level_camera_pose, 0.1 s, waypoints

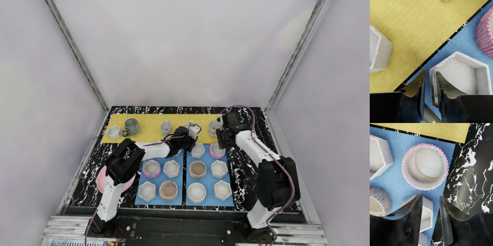R 186 771 493, -9 87 48, 98 0 18, 24. L 32 847 558, 59 55 59, 71 -1 -71, 12. Camera 885, -2 76 65, 100 2 0
R547693373491587548598500518024 L508712389559555559571499429012

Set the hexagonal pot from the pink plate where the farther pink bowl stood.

R546693373491587549598500518024 L508704389559555559571500429024
